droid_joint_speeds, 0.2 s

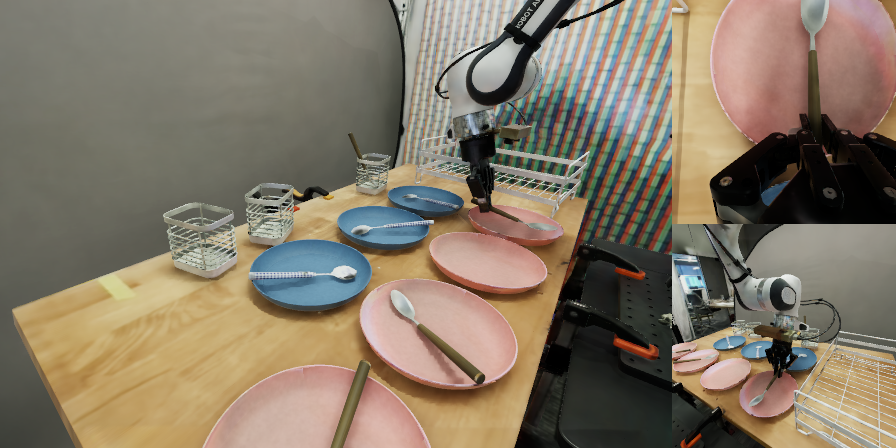R joints -39 29 20 -125 -21 132 -6, 431 -163 43, -34 1 -94, -4 100 2, 13. Camera 230 630 319, 59 -69 -42, -75 -66 3

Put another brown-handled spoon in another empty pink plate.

[0.02, 0.03, -0.01, 0.03, -0.02, -0.03, 0.01, 1.00]
